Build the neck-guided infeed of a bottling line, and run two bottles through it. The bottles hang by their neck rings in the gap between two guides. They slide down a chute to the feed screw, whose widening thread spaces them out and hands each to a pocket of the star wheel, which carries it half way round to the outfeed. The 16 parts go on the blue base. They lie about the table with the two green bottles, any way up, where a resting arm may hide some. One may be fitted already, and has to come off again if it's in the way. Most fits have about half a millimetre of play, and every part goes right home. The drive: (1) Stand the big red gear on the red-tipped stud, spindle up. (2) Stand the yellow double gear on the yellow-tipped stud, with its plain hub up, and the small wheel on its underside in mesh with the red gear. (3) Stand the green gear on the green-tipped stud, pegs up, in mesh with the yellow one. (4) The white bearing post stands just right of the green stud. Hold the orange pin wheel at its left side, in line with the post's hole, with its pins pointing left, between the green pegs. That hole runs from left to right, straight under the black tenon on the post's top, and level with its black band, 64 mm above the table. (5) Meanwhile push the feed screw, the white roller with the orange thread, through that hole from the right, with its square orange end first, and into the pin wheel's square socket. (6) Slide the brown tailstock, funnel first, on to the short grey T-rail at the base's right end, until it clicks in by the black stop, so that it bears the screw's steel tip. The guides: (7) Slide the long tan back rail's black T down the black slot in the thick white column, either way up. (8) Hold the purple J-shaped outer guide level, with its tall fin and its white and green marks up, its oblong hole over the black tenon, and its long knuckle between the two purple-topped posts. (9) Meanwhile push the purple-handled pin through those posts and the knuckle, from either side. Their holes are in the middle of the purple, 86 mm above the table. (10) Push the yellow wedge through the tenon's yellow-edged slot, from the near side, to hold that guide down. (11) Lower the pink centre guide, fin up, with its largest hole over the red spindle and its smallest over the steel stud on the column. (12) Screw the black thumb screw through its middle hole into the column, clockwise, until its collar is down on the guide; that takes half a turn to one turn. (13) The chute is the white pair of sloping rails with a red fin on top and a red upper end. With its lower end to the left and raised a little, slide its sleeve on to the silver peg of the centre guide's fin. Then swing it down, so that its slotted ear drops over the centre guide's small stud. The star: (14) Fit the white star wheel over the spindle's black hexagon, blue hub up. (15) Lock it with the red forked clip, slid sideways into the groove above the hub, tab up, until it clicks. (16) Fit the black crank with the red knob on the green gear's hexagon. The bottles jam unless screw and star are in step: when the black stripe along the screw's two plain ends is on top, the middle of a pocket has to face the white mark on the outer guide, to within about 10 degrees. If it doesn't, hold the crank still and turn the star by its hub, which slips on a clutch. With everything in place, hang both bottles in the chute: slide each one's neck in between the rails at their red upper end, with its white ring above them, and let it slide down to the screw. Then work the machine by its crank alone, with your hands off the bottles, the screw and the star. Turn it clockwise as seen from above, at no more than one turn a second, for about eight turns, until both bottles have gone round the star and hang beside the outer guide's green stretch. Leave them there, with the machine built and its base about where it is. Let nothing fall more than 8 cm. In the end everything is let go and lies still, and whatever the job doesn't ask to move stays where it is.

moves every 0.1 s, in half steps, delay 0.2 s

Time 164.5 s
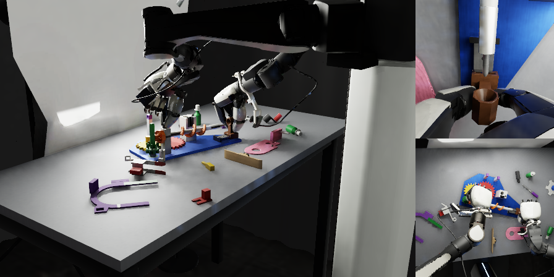C518 R516606627500600501436499577013 L468591588510599502440505580009

R500500500500500500492
hold
hold
hold
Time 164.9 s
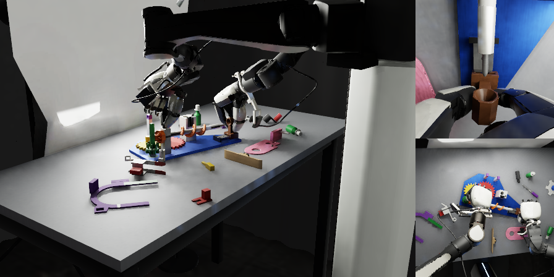C518 R516606627499600500437499578013 L468591588510599502440505580009

R503502500
R507504500497498500492
R507504500
R507502505
R507502505
R506502502
R504504501
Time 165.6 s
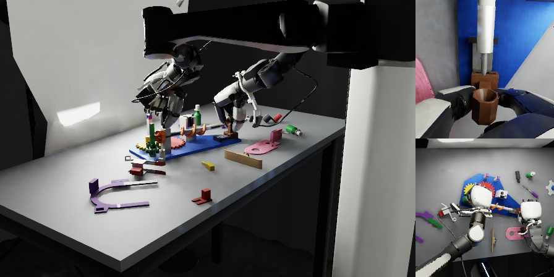C518 R516606627498600500436499577013 L468591588510599502440505580009

R504504501
R504502501
R504502501
R503502500
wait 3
R503498500
R503496500500502497492
R501498496
R499498492
R495498494
R493498495
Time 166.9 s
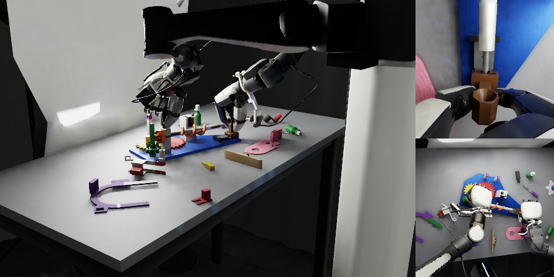C518 R517606627499600499437500578013 L468591588510599502440505580009

R490498493
R488498489498500503492
R485496487
R483496486497498505492
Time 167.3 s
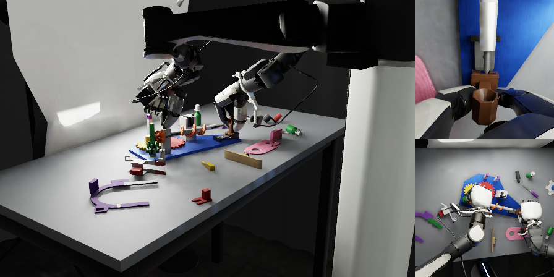C518 R517606627500600500437500578013 L468591588510599502440505580009

R480496486497498505492
R479496485497498505492
R482496487
R486498488
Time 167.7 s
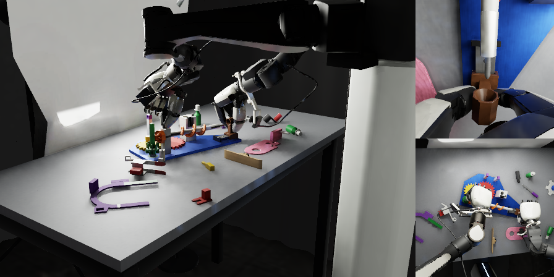C518 R516606626499600499437500578013 L468591588510599502440505580009

R488498489
R488498489
R487498491
R487496491
R500500500500500500492
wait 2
R496498499
R495496494498498503492
R494494491497496505492
R490496490497496505492
R485496490
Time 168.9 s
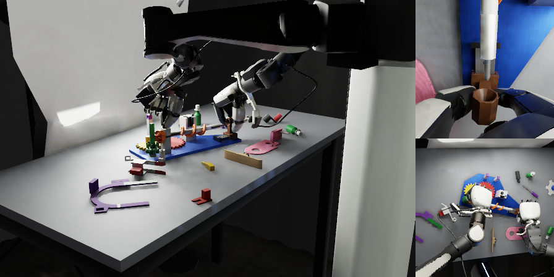C518 R516606625498600499438500578013 L468591588510599502440505580009

R482496487498498503492
R480496483
R478496479497498505492
R481496482497498505492
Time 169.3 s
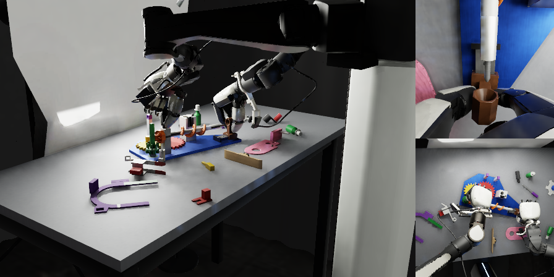C518 R515606625498600498437500578013 L468591588510599502440505580009

R481496482497498505492
R478496479495496507492
R479496481495496507492
R477500477494496508492
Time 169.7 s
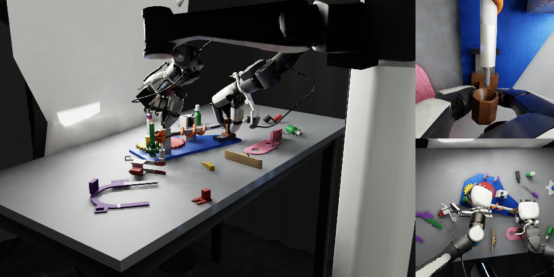C518 R514606624498600498438500578013 L468591588510599502440505580009

R475502473493494510492
R500500500500500500492
R500500500500500500492
R495500497
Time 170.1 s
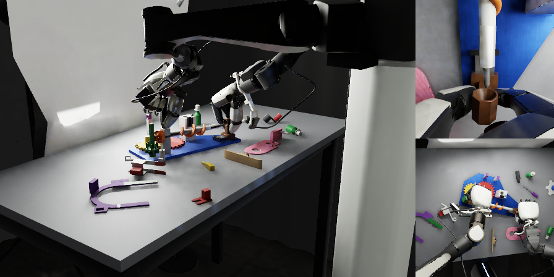C518 R513606624496600498439499579013 L468591588510600502440505580009

R497498498
R497498498
R494496491
R493494485
R493496485
R489496487
R485496487498500503492
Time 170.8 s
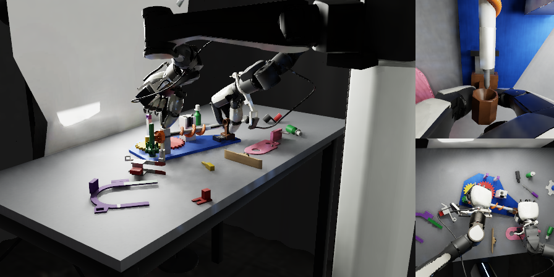C518 R513606624496600499439499579013 L468591588510600502440505580009

R480496483497498505492
R477496481495498507492
R474494474494496508492
R470494469493494510492
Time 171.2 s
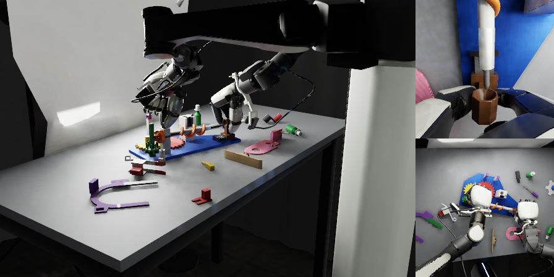C518 R513606624497600499440499580013 L468591588510600502440505580009

R472494470494494508492
R500500500500500500492
hold
R495500497
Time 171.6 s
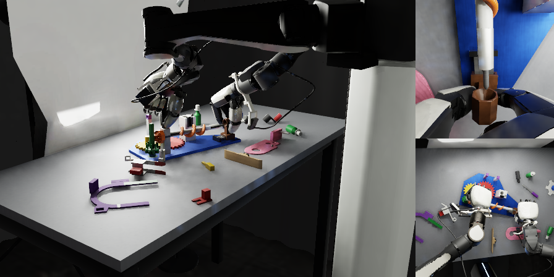C518 R513606624497600500441498581013 L468591588510600502440505580009

R495498497
R496494495
R499492494
R500492497
R498492499
R498494499
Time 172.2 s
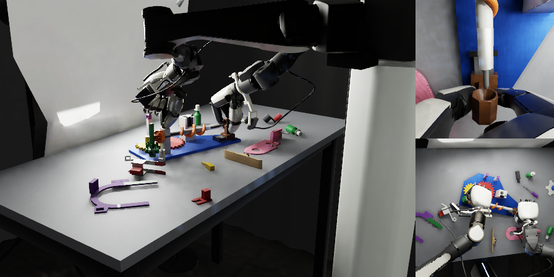C518 R513606624497600499441499581013 L468591588510600502440505580009

R498494499
R498494499
R498494499
R498494499
R498496499
R496496499
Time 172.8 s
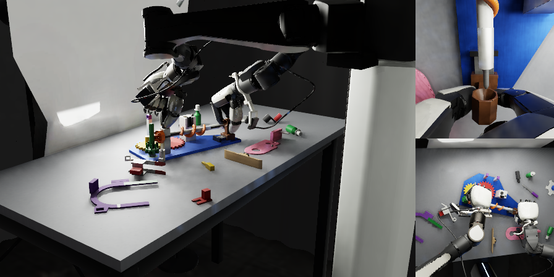C518 R514606624497600499441499581013 L468591588510600501440505580009

R496496499
R497496500
R499500502502496501492
R497504500499490502492
R496504499498488503492
R497502500498490503492
R496500499500494503492
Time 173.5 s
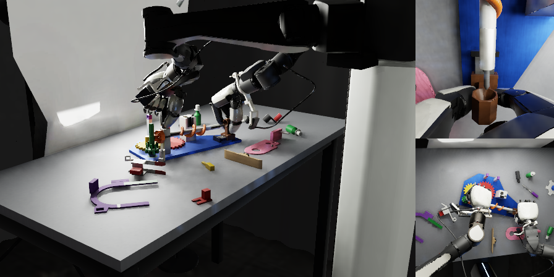C518 R513606623496600498438499579013 L468591588510600501440505580008

R490500497
R488500496500496503492
R485500494
R485500494
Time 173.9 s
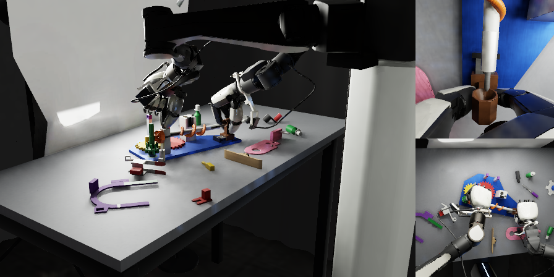C518 R513606623495600498436499576013 L468591588510600501440505580008

R487500494
R489500495
R490500497
R490500497
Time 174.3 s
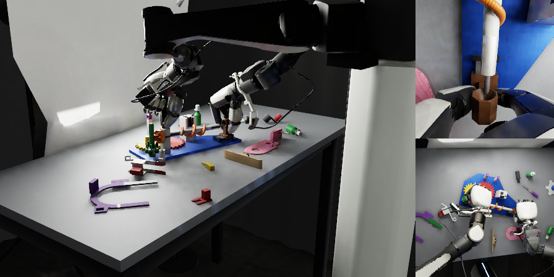C518 R512606622495600498435499576013 L468591588510600501440505580008

R490500497
R491500496
R493500495
R493498495
R495498497
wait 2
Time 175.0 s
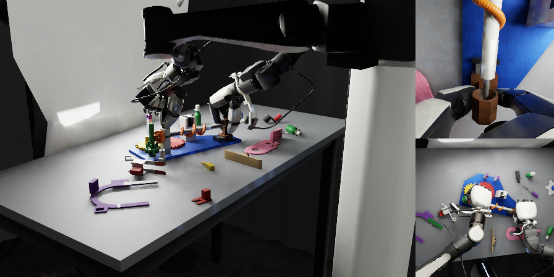C518 R512606622495600498435498576013 L468591588510600501440505580008

hold
hold
R506502499
R508506499500500497492
R501504498
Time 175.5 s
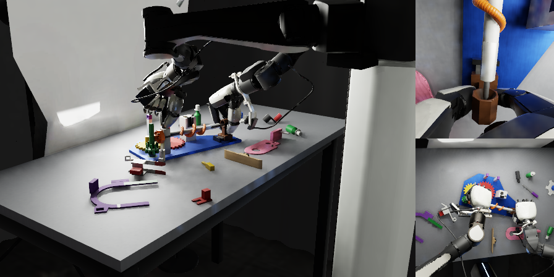C518 R511606622495600497434498575013 L468591588510600501440505580008

R497502498500500500492
R495502494
R496502495500502500492
R497502498
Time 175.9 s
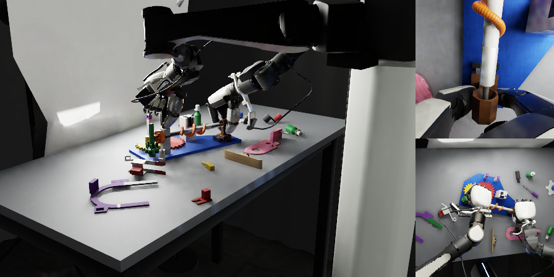C518 R510606620493600497434498575013 L468591588510600501440505580008

R498502499500502500492
R498500499
hold
hold
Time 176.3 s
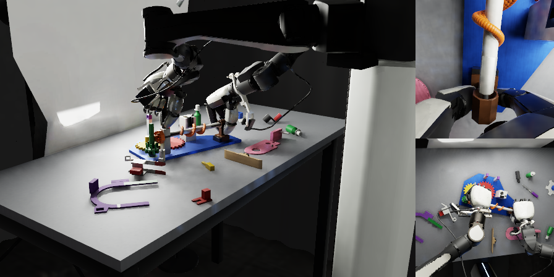C518 R509606620493600497434498575013 L468591588510600501440505580008

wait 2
R505502503501504498514 L500500500500500500522
R510502507502508494512 L500500500500500500522
R510502507502508494508 L500500500500500500513
R511504508503506495522 L502500501500500500509
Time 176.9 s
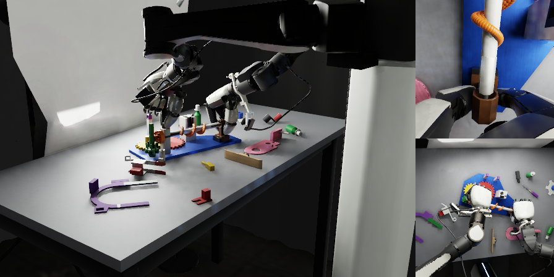C518 R508606619493600497435498576014 L468591588510599502440505580014

R516506512503506495522 L503500500500500500507
R521510515503508492517 L503500500500500500505
R524512515503508492511 L500500500500500500505
R523512516503506492507
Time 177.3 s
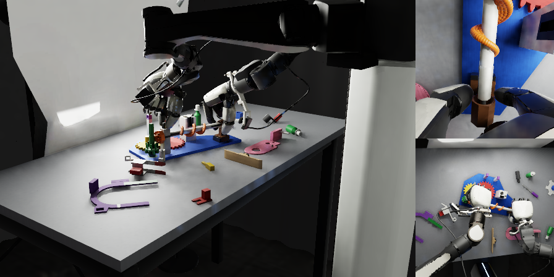C518 R506604618492600497435497576028 L468591588510599502440505580019

R524514517503506492506
R520510514502506494505
R513506509501504496505
R507504507
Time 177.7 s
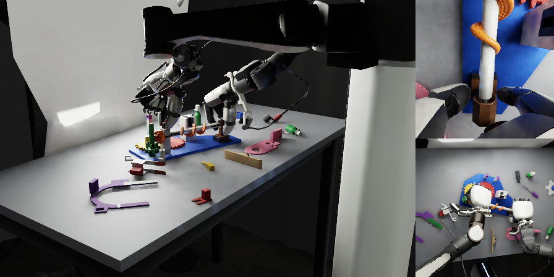C518 R507605619493600497436498577031 L468591588510599502440505580019

R504502505
R503502502
hold
hold
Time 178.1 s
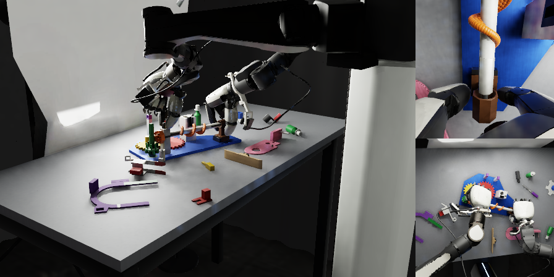C518 R508605620494600497437498578031 L468591588510599502440505580019

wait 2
R515490510 L501478498
R529478521 L500454497
R543466533 L512438496500508503500
R548460543499504504500 L520432492501516508500
R543468564497508508500 L542464486501522508500
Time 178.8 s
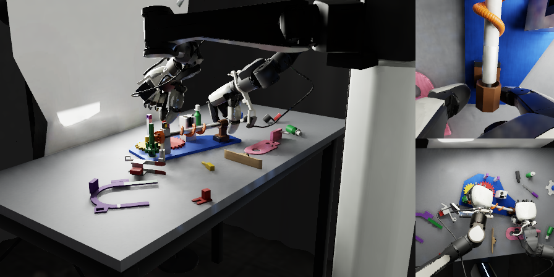C518 R512604621495600497437499577031 L468586588509600501441504581019

R535476581496512509500 L557496482501524508500
R530482585497512510500 L558514477499524509500
R526486592497514510500 L555516478499524512500
R522490594495516511500 L549512479500524514500
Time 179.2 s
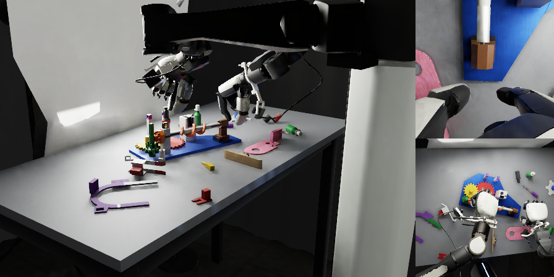C518 R518599629489599493439499579031 L476580586502600501453500588019

R516490595495516511500 L547512479498524513500
R516490595495514511500 L551512480499526512500
R515492594494514513500 L552514478499528512500
R515494576496512509500 L543512481499524512500
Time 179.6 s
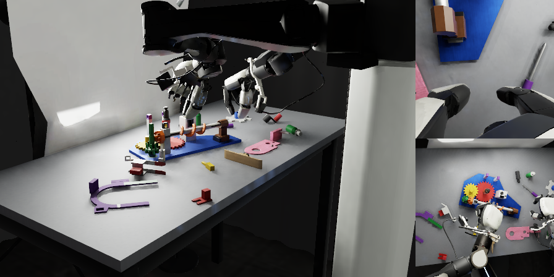C518 R521597644480597488447499585031 L485583582493600501468497595019

R515494572498510506500 L548512480498526513500
R510494566497510508500 L555512478498532516500
R510494559498508506500 L566516476500536517500
R510496551499506504500 L568516477500538517500
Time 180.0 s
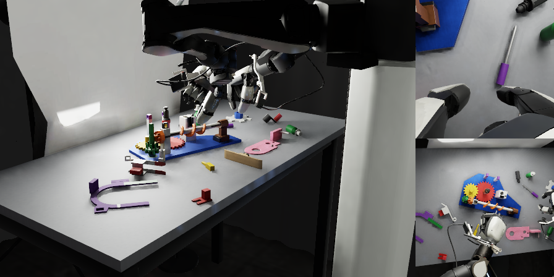C518 R522597657472595485453500588031 L494585579485599502486496599020

R507496539499504504500 L566516476498538516500
R504498532499504502500 L568516477498538516500
R504500525 L567516474500536517500
R502498521499502502500 L567516474500536517500
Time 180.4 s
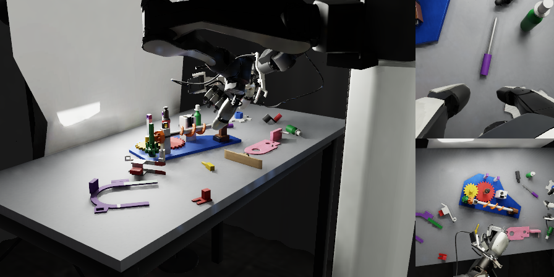C518 R523596665468594485457500590031 L506588574474596507511495599020

R501498516 L570516474498536516500
R501498513 L572516475498534516500
R500500510 L576516473500534514500
R500500507500500503500 L578518472499534512500
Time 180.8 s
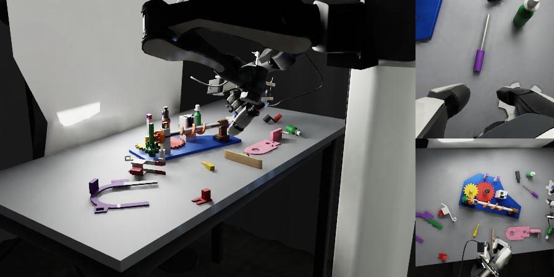C518 R524596669468593485458500591031 L518590569464592515535499594020

R499500504 L553512481498522506500
L546514484498516503500
L540514484500516507500
L535514485499512504500
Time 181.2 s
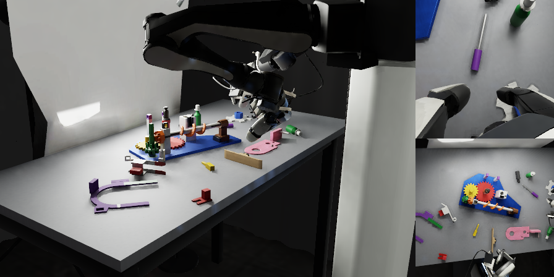C518 R524596670466593485458500591031 L530593565460589522553503585020

L522522493498510503500
L508526499499510504500
L504524498499508504500
L500520500500506503500
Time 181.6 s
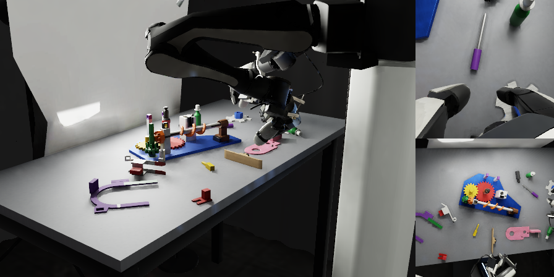C518 R524596670466593485458499591031 L536596564458587525559505580020

L499520502
L497516500499504502500
L497514500
L497514500
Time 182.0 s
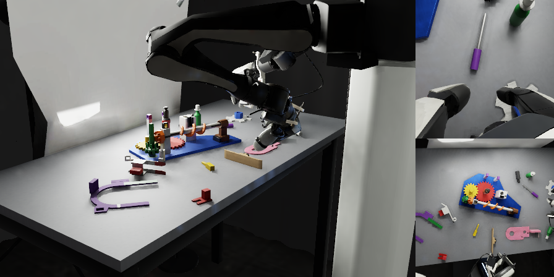C518 R524596670467593485458499591031 L535600564458587527562506578020

L496514502
L497512500
L499510502
L500508500
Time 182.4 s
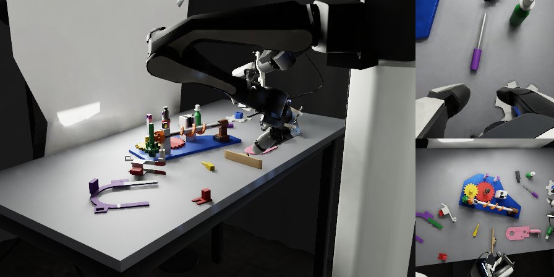C518 R524596670466593485458499591031 L535602564458586527563507577020

L500504500
hold
hold
hold
